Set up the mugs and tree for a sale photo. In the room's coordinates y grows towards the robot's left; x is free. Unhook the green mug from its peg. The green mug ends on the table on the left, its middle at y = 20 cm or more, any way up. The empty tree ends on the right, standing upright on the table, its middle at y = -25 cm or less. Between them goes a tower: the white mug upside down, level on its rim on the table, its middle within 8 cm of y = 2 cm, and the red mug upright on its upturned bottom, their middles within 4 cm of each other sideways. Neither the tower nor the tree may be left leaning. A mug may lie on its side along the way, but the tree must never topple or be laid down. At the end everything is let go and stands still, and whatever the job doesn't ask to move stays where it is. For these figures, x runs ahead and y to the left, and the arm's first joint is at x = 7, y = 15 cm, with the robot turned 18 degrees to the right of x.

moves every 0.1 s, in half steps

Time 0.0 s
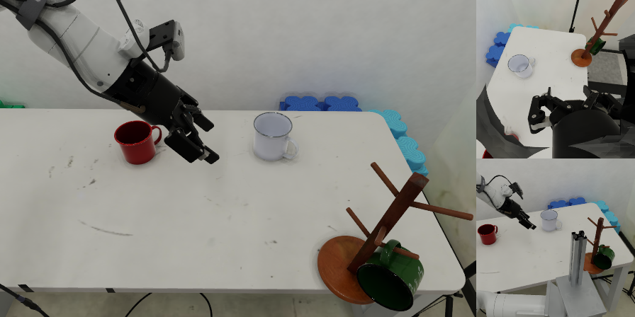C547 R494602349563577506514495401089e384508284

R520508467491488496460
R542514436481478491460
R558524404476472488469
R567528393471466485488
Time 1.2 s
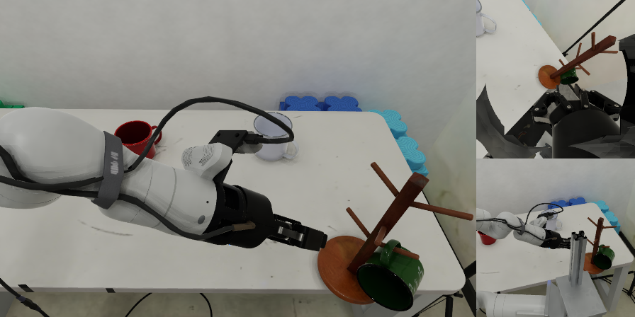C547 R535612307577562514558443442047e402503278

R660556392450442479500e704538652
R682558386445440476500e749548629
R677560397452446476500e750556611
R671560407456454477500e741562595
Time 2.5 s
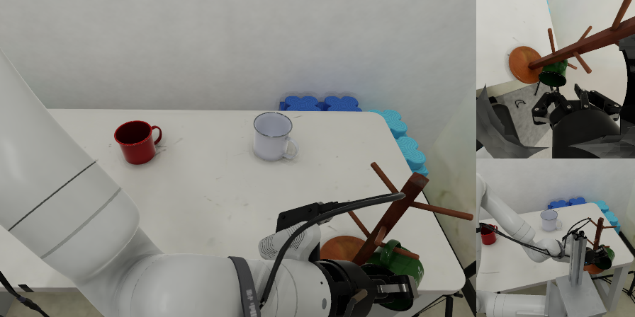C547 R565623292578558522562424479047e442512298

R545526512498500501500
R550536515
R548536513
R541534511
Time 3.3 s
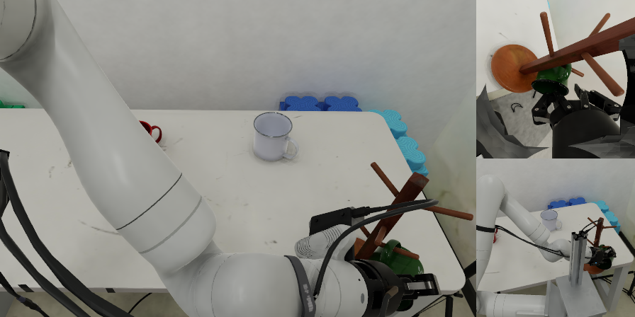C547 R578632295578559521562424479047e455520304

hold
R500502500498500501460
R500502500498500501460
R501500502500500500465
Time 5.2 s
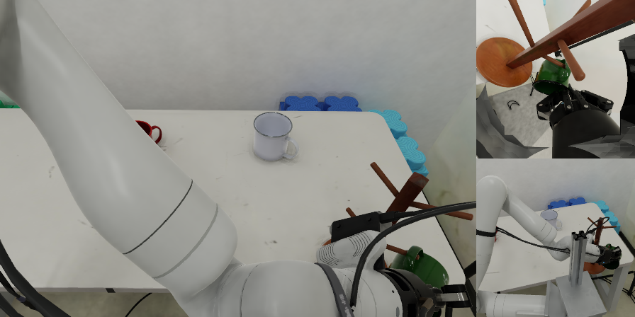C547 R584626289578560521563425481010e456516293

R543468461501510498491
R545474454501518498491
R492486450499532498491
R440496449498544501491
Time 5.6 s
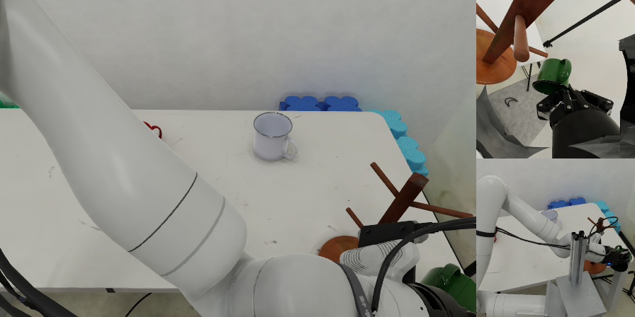C547 R587622278581559507558425468010e454515294

R402506472495540505491
R427504494495522505491
R432500503496516507491e434478496
R441500498498516507491
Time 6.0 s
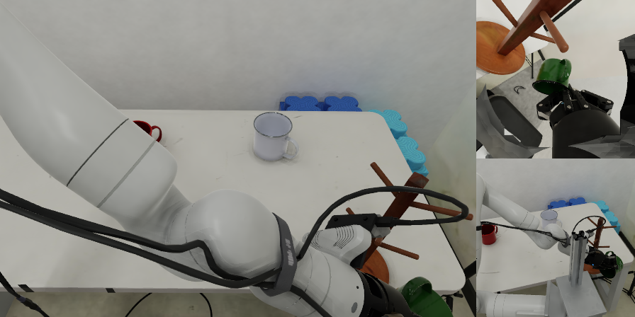C547 R571624274577563490555427460009e440513301

R440502509498510509491
R440502517496506509491
R461496515500504506491
R460496520500504508491
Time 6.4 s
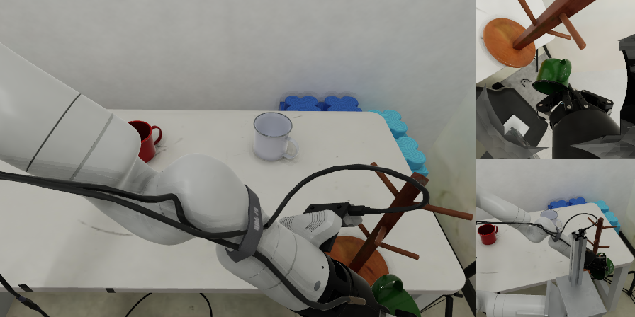C547 R561625276572567484557429458009e432507291

R447500517497504511491
R433504527498504515491
R438502530498502515491
R433502534499502517491e486488452
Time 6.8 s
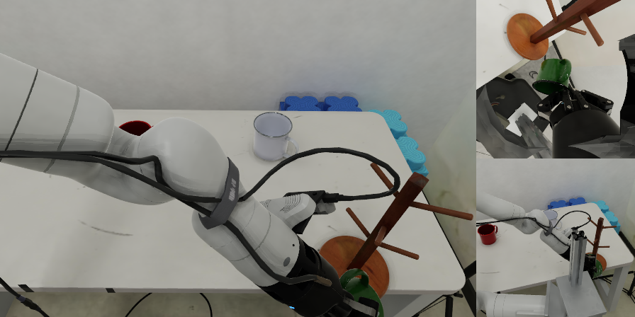C547 R547627279564575480564435459009e430503278

R442500529498502515491e487492468
R431500534496502516491
R446500528498500513491
R429504535497500518491
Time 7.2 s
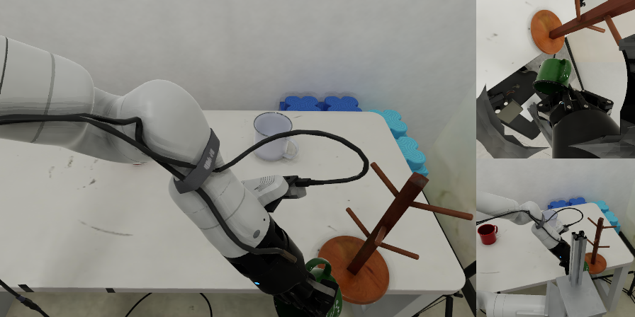C547 R533628284554581477570442459009e428502274

R446502524498502513491
R426504534495502518491
R397506540493504527491
R377510552492504531491
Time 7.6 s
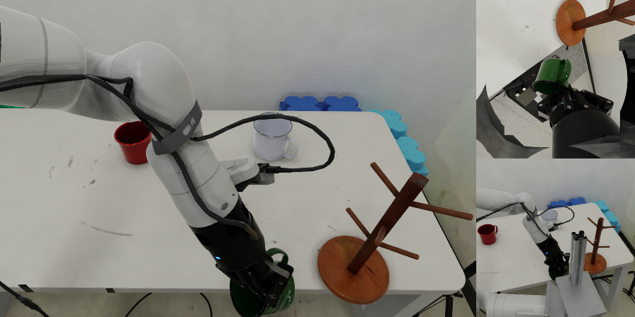C547 R514630291538588472578453459009e428502273

R379510551492504531491
R379512549492504531491
R379512549492504531491
R378512547492504531491
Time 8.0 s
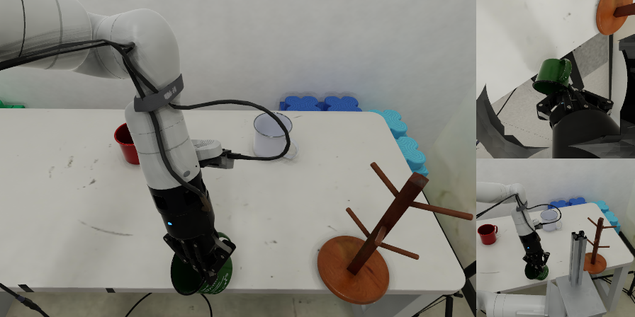C547 R488633300516593467585470458009e430504279

R378512547492502531491
R378512545490502532491
R378514545490504532491
R378514545490504532491
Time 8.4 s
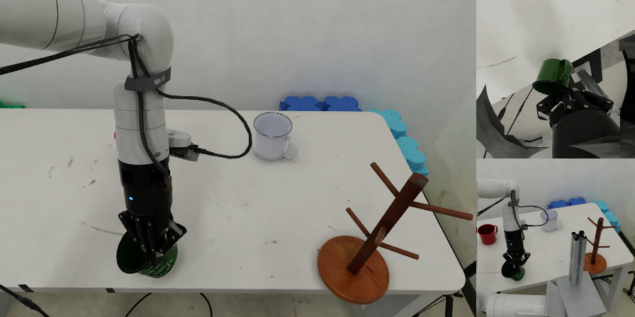C547 R463636309493592461589488456009e434507288

R376514546490504532491
R376514546492504531491e532526553
R375516544492504531491e532530553
R373514545491504534491
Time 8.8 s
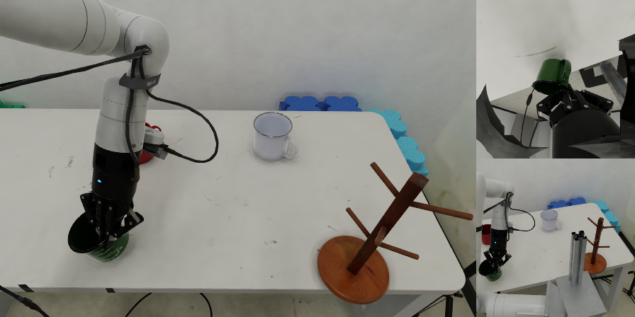C547 R436638319471586457588506453009e439512299

R375514542490504532491
R394528537491502527491
R413540529492502523491
R452544516496502514491
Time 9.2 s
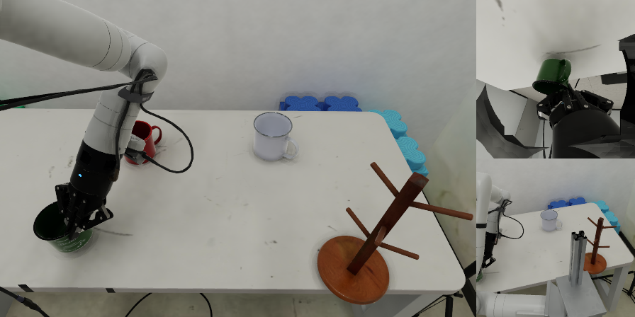C547 R417644326455577454585519450009e443519311

R484540502
R497522497
R497506497
hold
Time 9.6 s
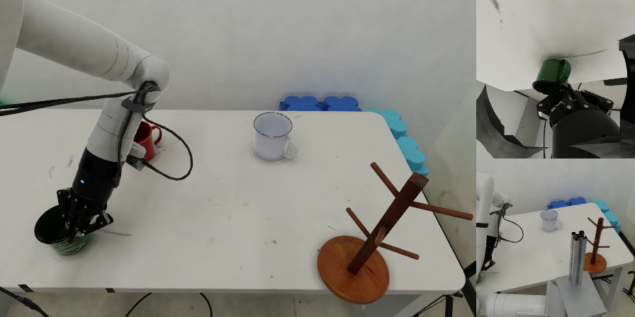C547 R416648326454576454584520450009e444521314

hold
R500500500500500500535
R501500502500500500535
R517474516500500500528
R532448532499500498510
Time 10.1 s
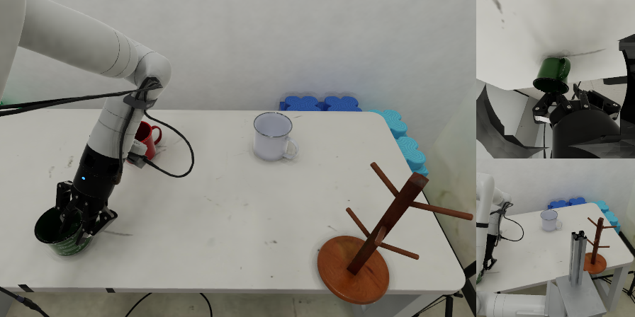C547 R417645327454575453584520450042e445522313

R562444551503512495500
R582450560504524493500
R605466562504540491500
R618480562505550488500
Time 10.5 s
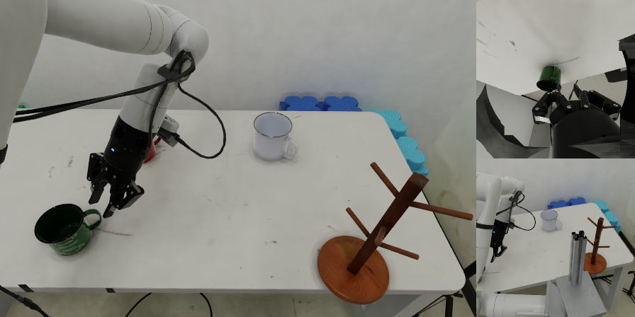C547 R434636338450579464573516434044e452522310

R625488560504552486500
R623486558504552486500
R623486560504552486500
R625486558504552486500
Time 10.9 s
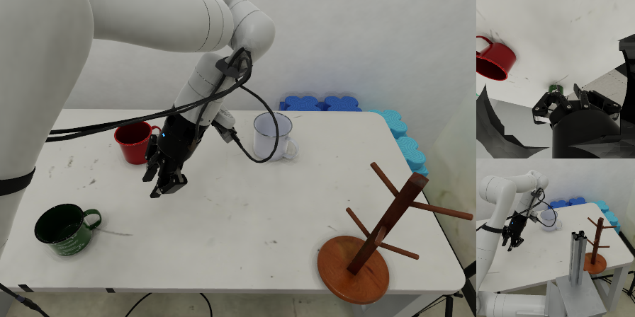C547 R459633350448584485545512411044e462525306

R625486558504552486500
R625486558504552486500
R625486558504552486500
R625486558504552486500
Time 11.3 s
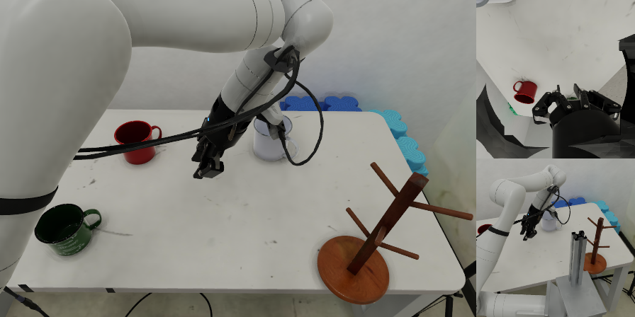C547 R483631362455589506510512401044e469529305

R625486558506552486500
R624488556504552484500
R626486555504552484500e512522520
R624486556504550484500e512526526
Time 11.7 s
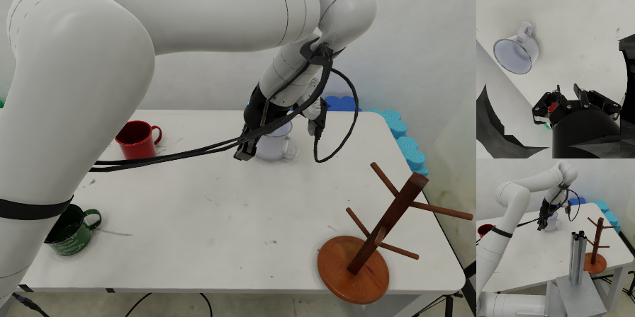C547 R508628374470592524473515405044e473533306

R627488553502550485500
R624486556504550486500
R622494555504548486500
R615500554502548487500
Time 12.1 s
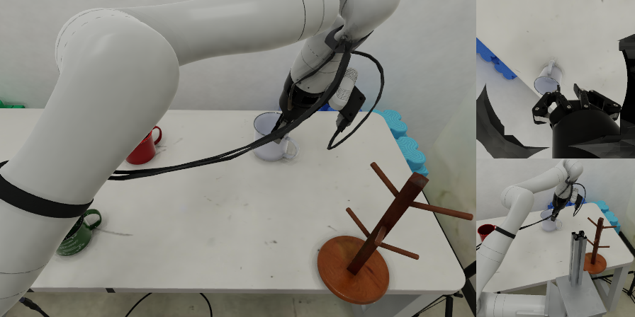C547 R532626386489594533442521421044e476539311

R580520546501532489500
R547536534500516492500
R519526515499506498500
R505508505
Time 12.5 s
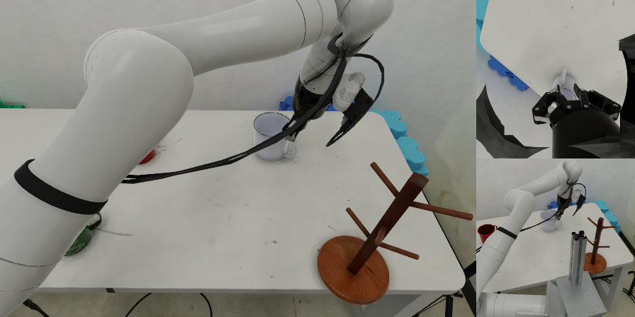C547 R541630391496594534435524428044e478544315

hold
hold
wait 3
R499522511
R499546519500502500500
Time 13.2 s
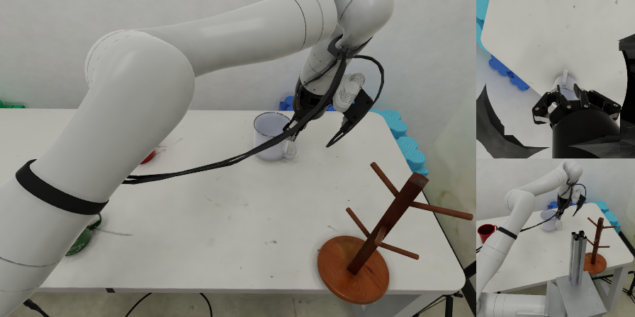C547 R541632393497594535435525428044e478545316

R497562520
R497560518
R496552516
R496546514
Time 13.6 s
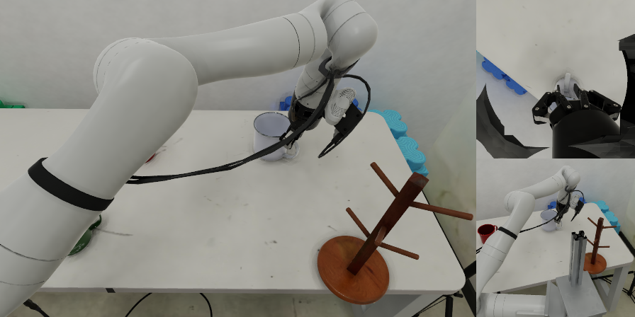C547 R541643397497594535434524429044e478548319

R496526507
R498510501
hold
Re491498507
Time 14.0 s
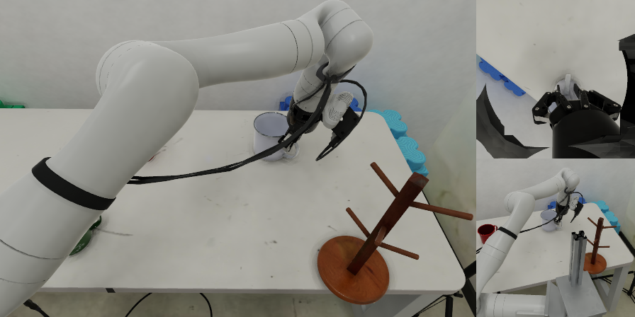C547 R540645397496594535434524429044e478549320

R500500500500500500460
R501504498499500498460e499494496
R500502500500500500469
R496498501501500502486
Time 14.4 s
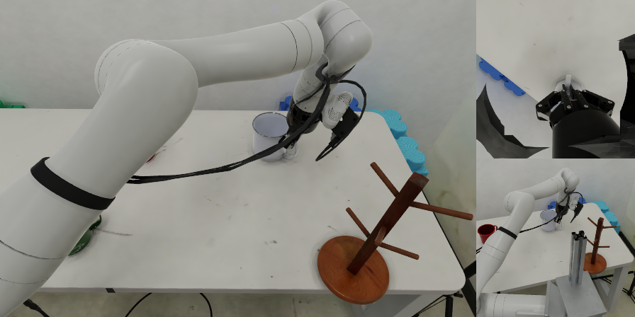C547 R540645397496594535434524429015e478549320

R500500500500500500486
R502500499499500498486
R500500500
hold
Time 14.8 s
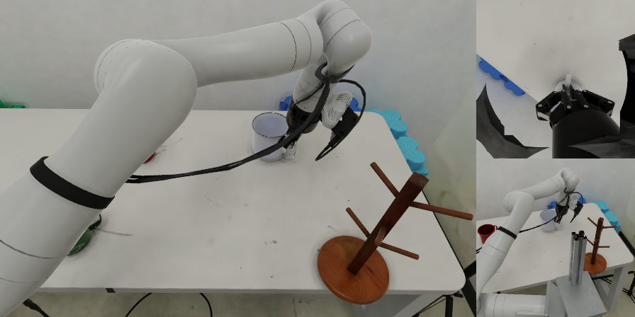C547 R540645397497594534434524429014e478549320

hold
hold
R489468497496500493490
R479434491489498484490
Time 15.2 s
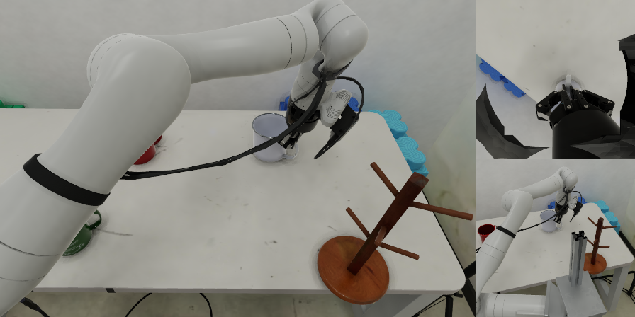C547 R540643395500595531435524428014e472546321

R451424489479494469490
R430432487471492456490
R414450483466492454490
R415460481465492452490
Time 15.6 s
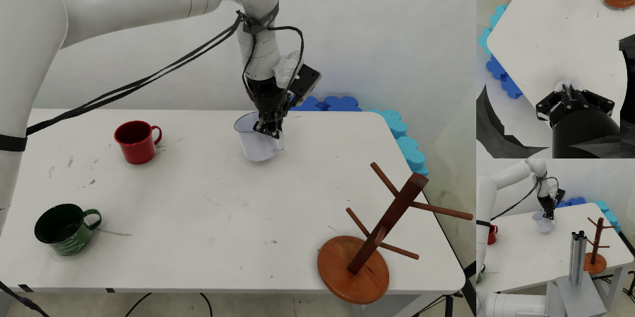C547 R527632392527596512445525420014e440535330

R421470477465492452490
R421474477463492452490
R421478477463492450490
R421480477463490450490
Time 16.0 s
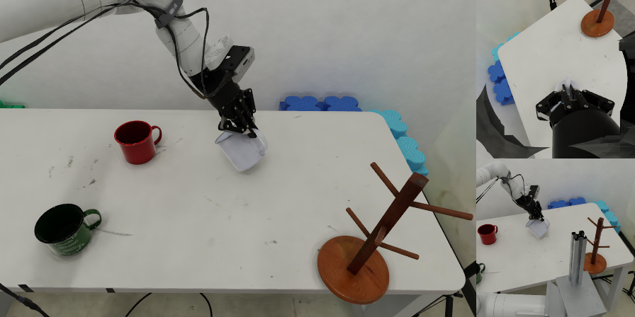C547 R512627386557581491457520412014e401542340

R421482477463490452490
R423484476465492452490
R423492476463492452490
R421498477462492453490
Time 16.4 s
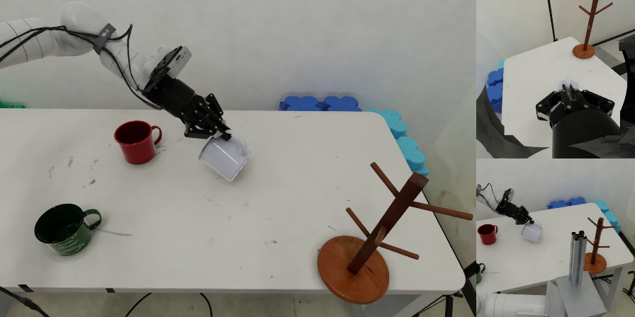C547 R497625381581554477467510406014e370562343

R428520481466492456490
R435538483470492461490
R461546488481496478490
R486542494492498494490
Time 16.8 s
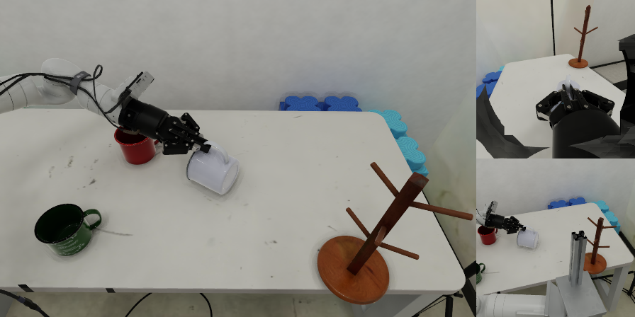C547 R487632378591531474472502404014e355582341

R503516497
R501506498
R499504498
R499504498
R499504498
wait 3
R499504498500502500514
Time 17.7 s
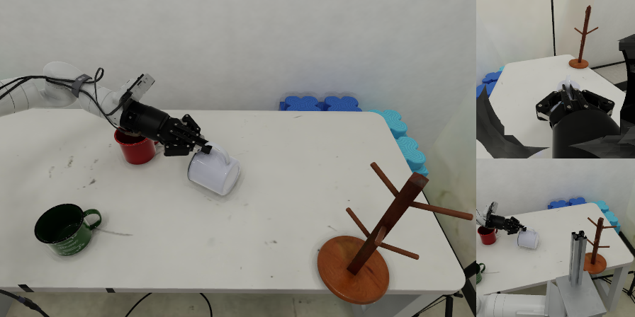C547 R487632378592531474472502404015e355582342

R499504498500502500514
R500504500507502517512
R499498502513502532500
R501492502521506544500
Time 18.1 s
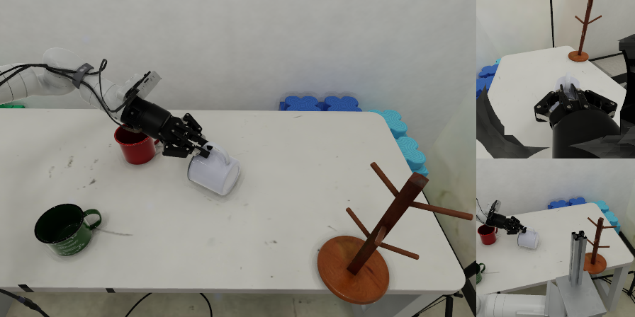C547 R487634378585546474470501404027e359573341

R498492501523508552500
R499490502526508555500
R499490504526508555500
R499492502526510553500
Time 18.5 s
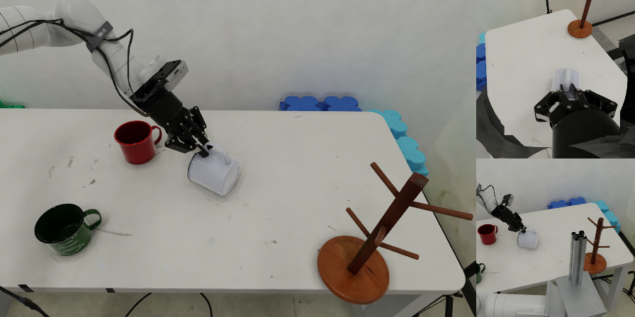C547 R486635378560578481465504406027e377549338

R501492502524510554500
R500492500524508555500
R502492501524508555500
R502494499524508555500
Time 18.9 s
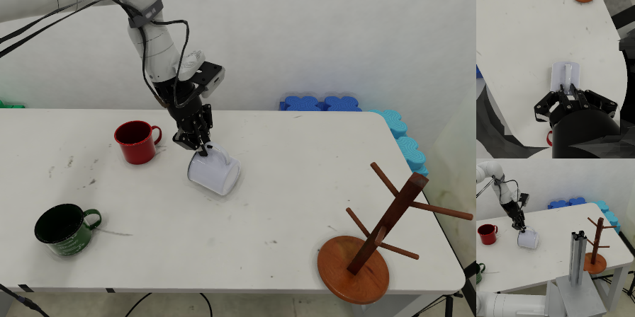C547 R484635379524597493459504409027e405531331

R502498501524508555500
R502498499524508555500
R502498499522508554500
R504498499522508554500
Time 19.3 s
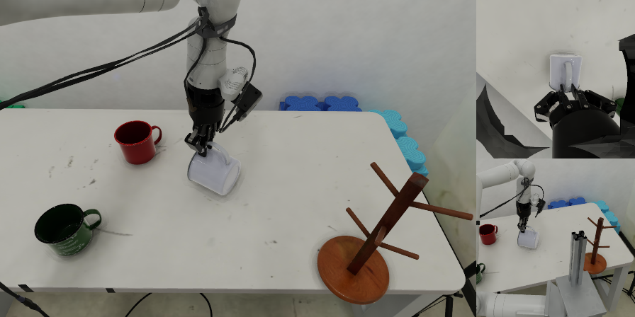C547 R483635379485598509454501411027e437525322

R504500499522508554500e668518441
R505502496516506543500
R504502499513504532500
R502500499506502515500
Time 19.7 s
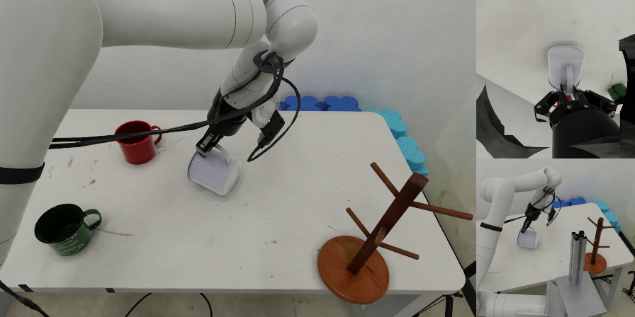C547 R484635379460589520451498413027e460529314

R503500497
hold
hold
R500498500500500500473
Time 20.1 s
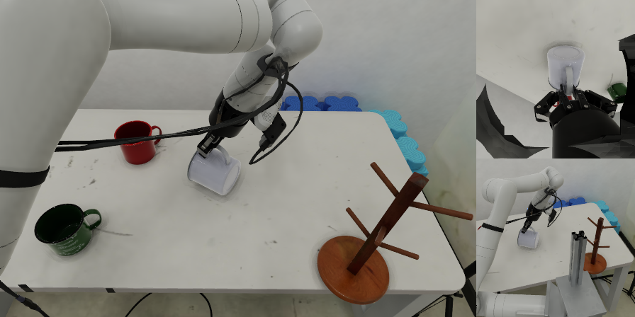C547 R484635379459589521451497413022e462530313

R500498500500500500473
R500500500500500500484
R502500499500500500486
R502500499500500500486
R502500499500500500486
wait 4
R496478495496500495490
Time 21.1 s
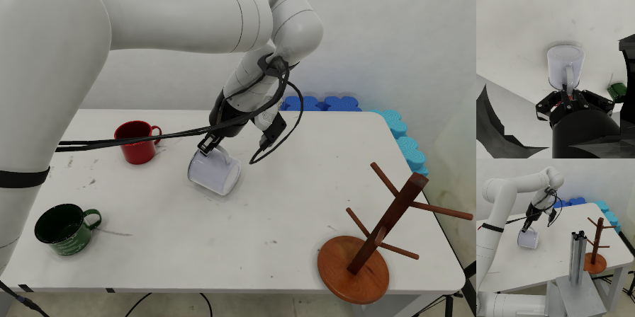C547 R484635379460589520450497413015e460529314

R495456491492500488490
R484460480485498471490
R479478469477498457490
R470494461474500451490
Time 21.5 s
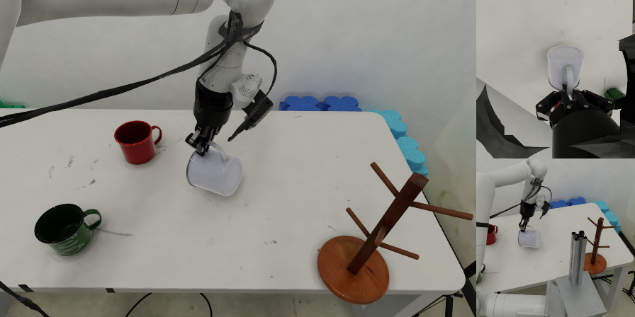C547 R482630373480598508450497414015e440523317

R471504463473500449490
R471514458471498450490
R471520458471498450490
R473522458471498450490
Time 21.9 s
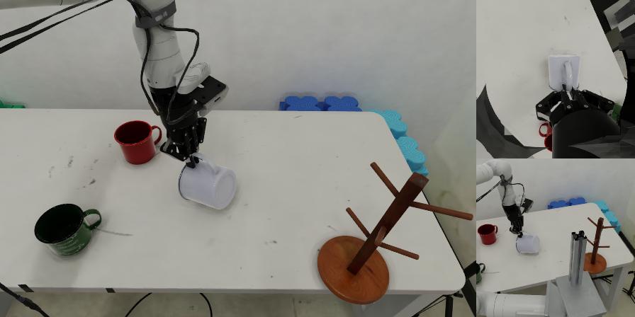C547 R477633365515598488448498414015e404525325

R473524456471498450490
R473526456471498450490
R471530456469500451490
R466540454468500453490
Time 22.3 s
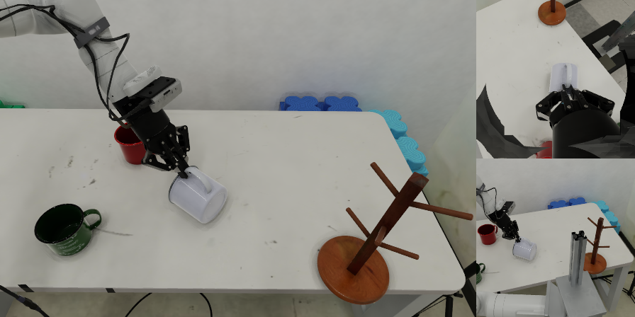C547 R475634359546585474448502414015e376539330

R500500500500500500490
R500500500500500500490
R505498511505502509490
R503496510
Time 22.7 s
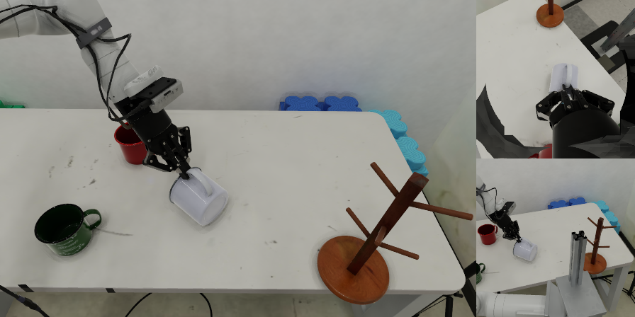C547 R476634359546585473447501415014e376539330

R502498506e502500499
hold
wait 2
R500498500502500499514
R500498500502500499514
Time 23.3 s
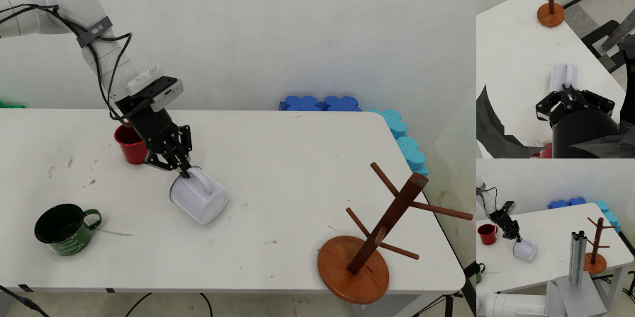C547 R476634360546585474447502415020e378538330

R500498500510502514512
R498500501520504526500
R503496497529506537500
R501496498533506543500
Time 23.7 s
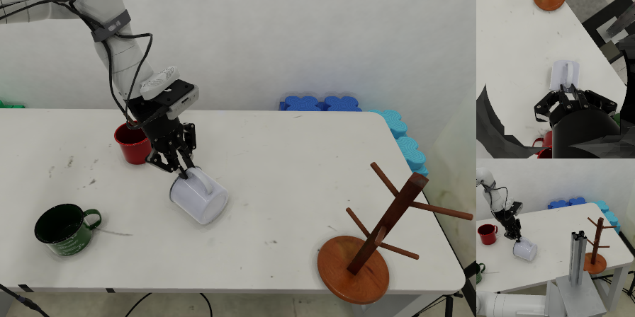C547 R476634360528595486445504416027e390527323

R503496497536508546500
R499498498536508546500
R499500498536508546500
R499500498536508546500
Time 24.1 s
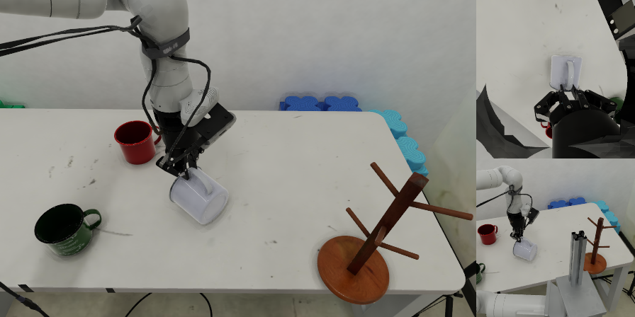C547 R476634360496599510440506420027e417514308

R499500498536508546500
R498502499534508546500
R498502501527506536500
R498502501520504526500
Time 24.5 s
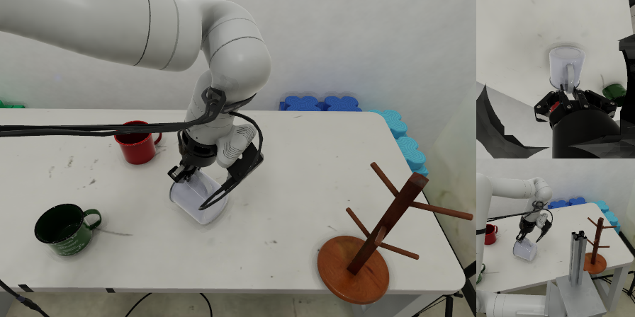C547 R476634360471591531436505424027e444511293

R496500501510502514500
R498500499504502505500
hold
hold
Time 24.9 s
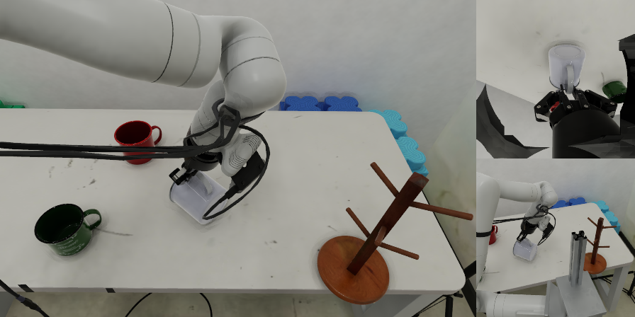C547 R476634360468588534435505424027e448511290

hold
hold
R499500502500500500473
R499500502500500500473
R498500501500500500485
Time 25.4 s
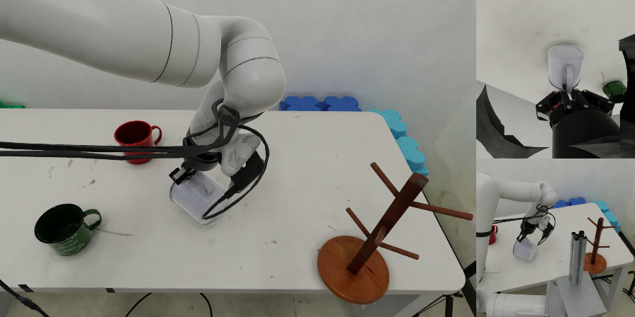C547 R476634360468588534435505424015e448511290

R500500500500500500486
R500500500500500500486
R500500500500500500486
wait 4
R498478501496500495490
R496456499493498490490
R493462498484494473490
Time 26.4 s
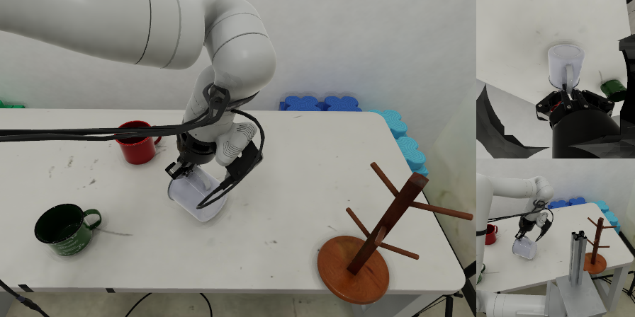C547 R475630359472592529436505424015e440510293

R492480494476494461490
R484498494472492454490
R483508490470492454490
R485514492473492458490
